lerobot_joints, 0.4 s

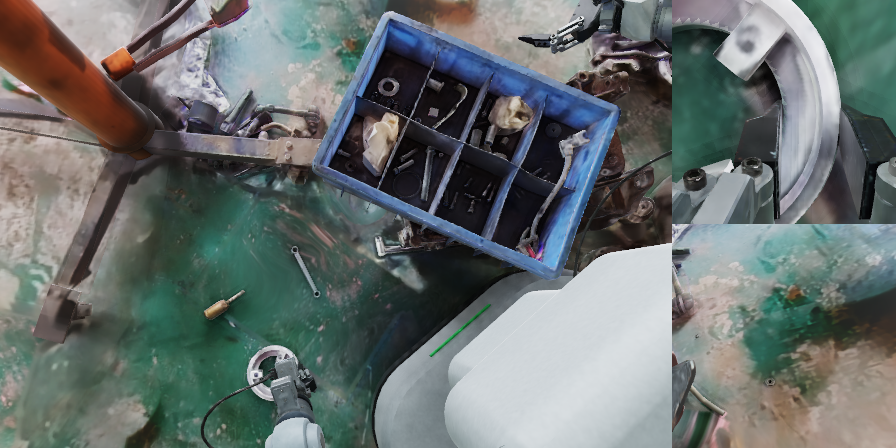R joints -102 44 69 105 37 -29 -40, 415 -456 369, 75 30 -59, 35 -94 -3, 101. L joints 96 -34 -3 -97 -43 22 -8, 185 329 21, 32 -13 -94, -36 -93 0, 23. Camera 247 149 1120, 13 -10 -99, -64 -77 0
{"right_j1.pos": -102.3, "right_j2.pos": 43.6, "right_j3.pos": 68.6, "right_j4.pos": 105.0, "right_j5.pos": 37.1, "right_j6.pos": -29.0, "right_j7.pos": -39.5, "right_grip.pos": 100, "left_j1.pos": 96.0, "left_j2.pos": -34.2, "left_j3.pos": -3.4, "left_j4.pos": -97.5, "left_j5.pos": -43.3, "left_j6.pos": 22.0, "left_j7.pos": -7.8, "left_grip.pos": 23}

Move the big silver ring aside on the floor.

{"right_j1.pos": -102.3, "right_j2.pos": 43.6, "right_j3.pos": 68.6, "right_j4.pos": 105.0, "right_j5.pos": 37.1, "right_j6.pos": -29.0, "right_j7.pos": -39.5, "right_grip.pos": 100, "left_j1.pos": 102.1, "left_j2.pos": -28.1, "left_j3.pos": -8.4, "left_j4.pos": -106.3, "left_j5.pos": -48.2, "left_j6.pos": 23.6, "left_j7.pos": -10.9, "left_grip.pos": 0}
